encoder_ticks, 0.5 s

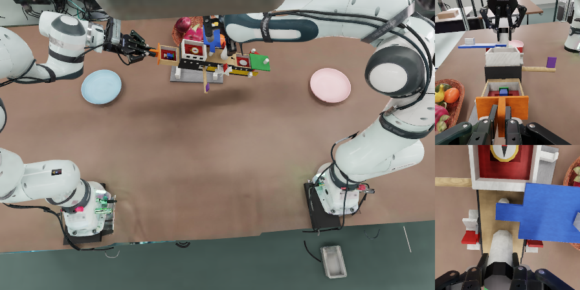R joints 3 17 43 -99 -17 113 -42, 488 -113 304, 8 -2 -100, 99 7 7, 31. L joints 4 -2 -23 -130 -76 123 126, 485 189 318, 3 -86 -51, -100 1 -7, 10. Camera -203 -15 1121, 34 -2 -94, -8 -100 -1
2086,2238,2532,922,1852,3335,1568,31,2098,2027,1792,565,1182,3446,3484,10

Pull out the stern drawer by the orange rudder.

2224,2361,2482,1102,1716,3112,1650,0,2112,2206,1805,563,1031,3397,3727,0
